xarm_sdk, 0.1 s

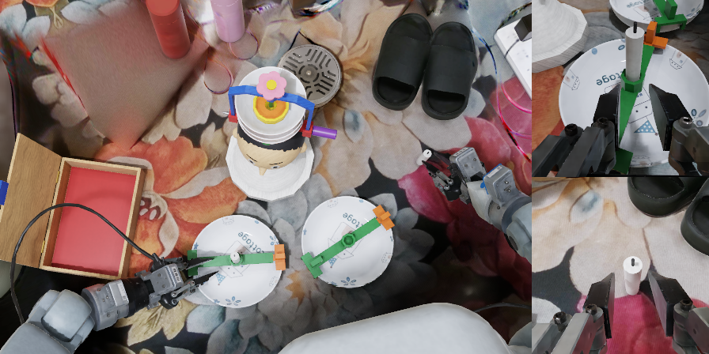R 363 -332 74, 66 26 -71, 37 -93 0, 30. L 257 136 96, 15 -85 -51, -99 -17 -1, 24. Camera 118 64 1436, 21 -5 -98, -24 -97 0
right.set_servo_cartesian([362.6, -332.4, 73.7, -179.8, -45.1, 21.7])
right.set_gripper_position(248)
left.set_servo_cartesian([256.7, 136.0, 96.3, -179.3, -59.5, -81.0])
left.set_gripper_position(199)

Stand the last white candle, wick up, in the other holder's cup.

right.set_servo_cartesian([373.1, -329.6, 62.5, -179.9, -45.1, 21.4])
right.set_gripper_position(260)
left.set_servo_cartesian([256.7, 135.9, 96.2, -179.3, -59.4, -81.0])
left.set_gripper_position(205)
